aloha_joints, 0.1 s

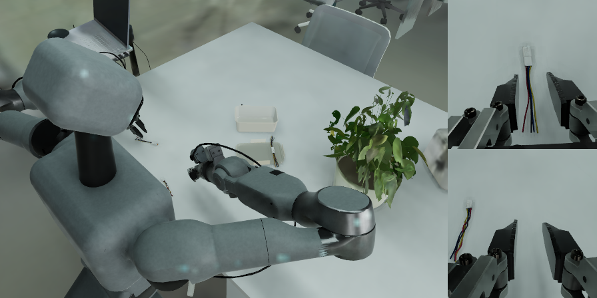R joints 37 52 -89 124 87 -17 6, 331 131 75, 13 73 -67, 98 -18 0, 25. L joints 127 -19 -89 -101 -31 11 73, 326 422 48, 26 -51 -82, -90 -44 -1, 25. Camera -144 -518 999, 48 50 -72, 72 -69 0
[2.218, -0.330, -1.556, -1.755, -0.534, 0.199, 1.273, 0.25, 0.653, 0.911, -1.561, 2.157, 1.522, -0.295, 0.098, 0.25]

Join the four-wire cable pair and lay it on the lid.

[2.218, -0.330, -1.556, -1.755, -0.534, 0.199, 1.273, 0.26, 0.627, 0.952, -1.566, 2.194, 1.491, -0.281, 0.131, 0.26]
